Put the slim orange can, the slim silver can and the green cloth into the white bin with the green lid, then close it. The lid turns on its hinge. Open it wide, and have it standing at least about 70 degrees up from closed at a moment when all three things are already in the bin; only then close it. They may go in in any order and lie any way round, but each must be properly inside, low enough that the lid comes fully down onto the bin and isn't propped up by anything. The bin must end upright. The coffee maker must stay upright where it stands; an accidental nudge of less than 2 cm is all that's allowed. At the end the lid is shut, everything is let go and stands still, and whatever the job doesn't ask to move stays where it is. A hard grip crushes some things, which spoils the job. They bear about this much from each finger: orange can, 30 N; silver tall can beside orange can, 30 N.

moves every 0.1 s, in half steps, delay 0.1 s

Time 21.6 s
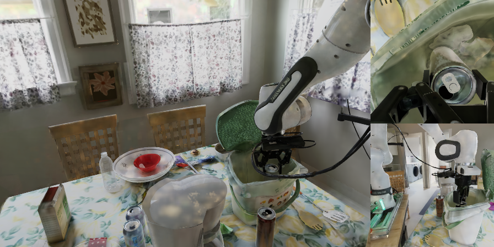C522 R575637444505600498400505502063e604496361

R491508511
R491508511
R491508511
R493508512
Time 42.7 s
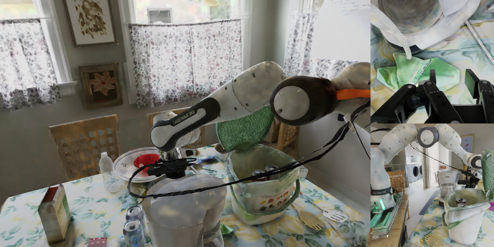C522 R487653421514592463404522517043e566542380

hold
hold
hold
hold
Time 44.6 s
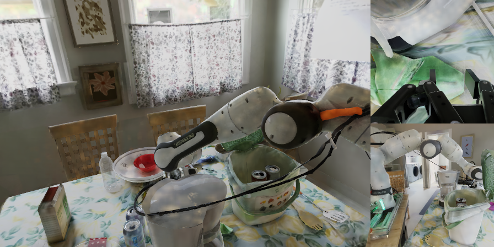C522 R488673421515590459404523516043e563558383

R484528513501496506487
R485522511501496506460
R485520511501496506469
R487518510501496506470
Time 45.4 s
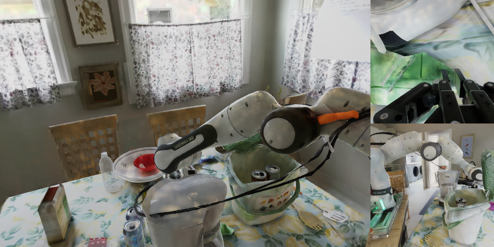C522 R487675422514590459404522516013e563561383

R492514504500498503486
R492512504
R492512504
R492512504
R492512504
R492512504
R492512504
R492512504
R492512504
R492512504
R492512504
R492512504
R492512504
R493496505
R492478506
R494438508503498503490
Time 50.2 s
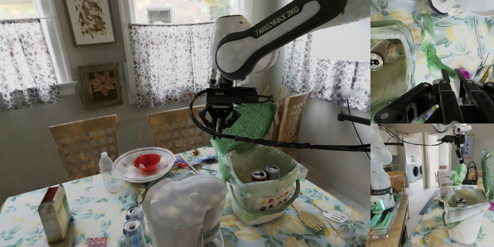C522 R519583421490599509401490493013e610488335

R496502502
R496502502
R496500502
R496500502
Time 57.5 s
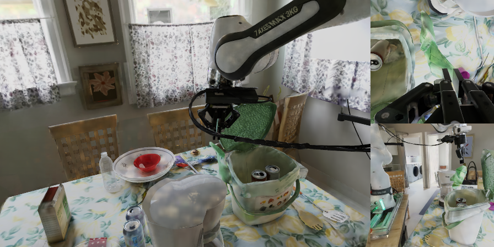C522 R518583421490599509401490493005e609488335

hold
hold
hold
hold
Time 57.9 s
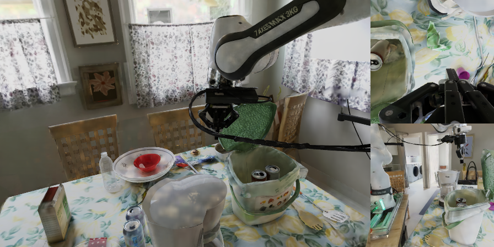C522 R518583421490599509401490493000e609488335

hold
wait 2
R506488508503500500500
R513476516506498499500
R526456532513496497500
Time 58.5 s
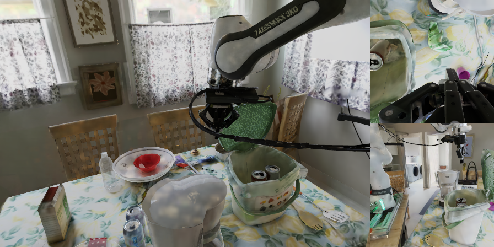C522 R519583422489599509401490493000e610488335

R538438548518494497500
R550442562520494498500
R557450572520492498500
R566470584518492497500
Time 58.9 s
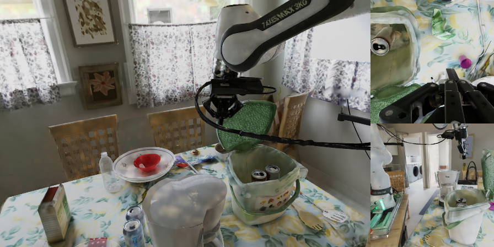C522 R523575428490598516401491492000e612487333

R566486592518492497500
R559504591518492497500
R553514589518492500500
R534542568514492499500
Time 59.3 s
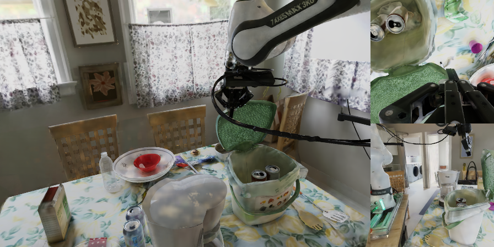C522 R534572439491597523401493490000e614487332

R521564549511492499500
R507586532508492499500
R500598521507494501500
R500604518506494499500
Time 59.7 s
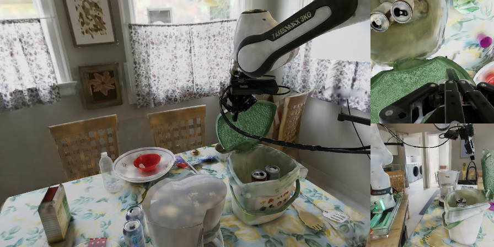C522 R538579445491596527401494489000e613487335

R502604517504496501500
R504604517
R506602515
R510602513
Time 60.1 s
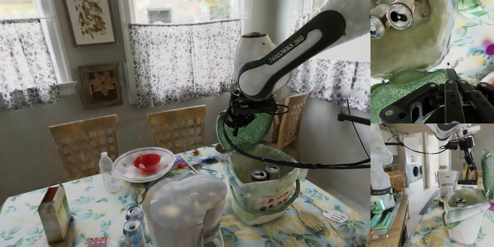C522 R538594446491596526401494487000e610488340

R512600510
R514600509
R516600508
R518600507
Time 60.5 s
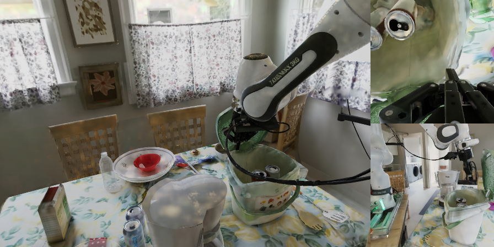C522 R541608446491596526401495487000e608490346

R516600506
R516596506
R513590506
R508572506
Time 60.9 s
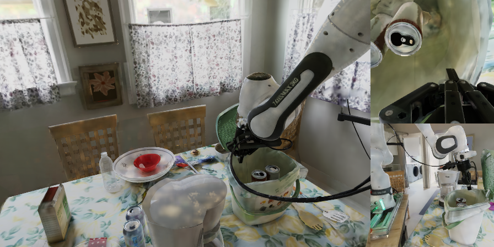C522 R544622445492596527401495487000e605493353

R503554505
R498532506505498504529
R496516505505498504529
R493506505505498504526
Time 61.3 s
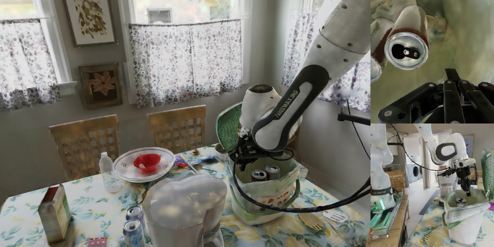C522 R546630446492596527401496487008e603495358

R493504502503498505516
R493504502503498505506
R493504502
R496506502
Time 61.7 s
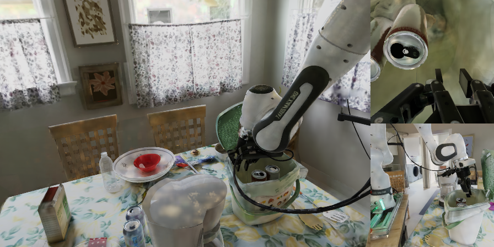C522 R545630446491596528401495487029e603495358

R499506502
R500504503
hold
hold
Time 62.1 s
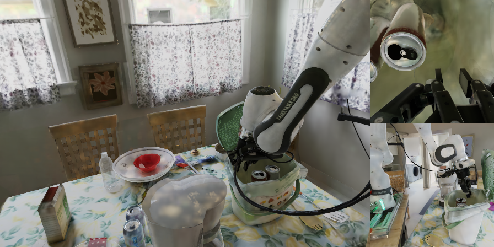C522 R545631446490595529401494486029e603495358

hold
hold
hold
hold
hold
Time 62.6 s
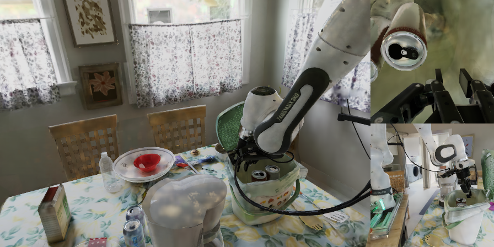C522 R545631446490595529401493486029e603495359

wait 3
R504486495
R508472491
R514438480
R520406470500502497500
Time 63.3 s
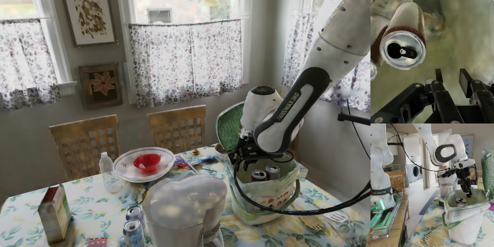C522 R545630446489595529401493486029e604495357

R499384457492502494500
R474372450488504490500
R434402439479504488524
R399438437472506487524
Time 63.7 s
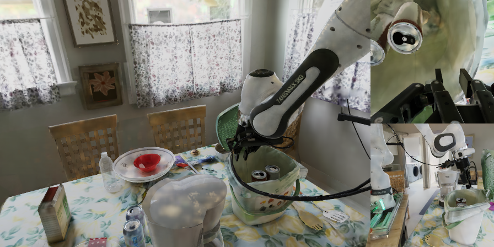C522 R543615443492596528401495488030e607491349

R377490439468508486521
R363528445465510486510
R361562457462512486500
R359584466461512488500
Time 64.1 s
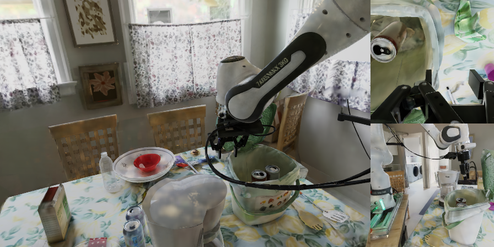C522 R528610434500599516400501491052e603492349

R364598475461512488500
R366606482461512488500
R380608494464510490500
R388608503465510492500
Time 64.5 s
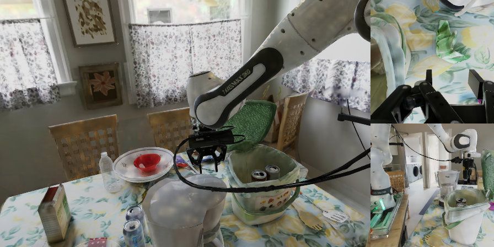C522 R510623430506600501400506495052e590502363

R415598515471508494500
R434584523475506495500
R454560521483504496500
R467538514487502497500
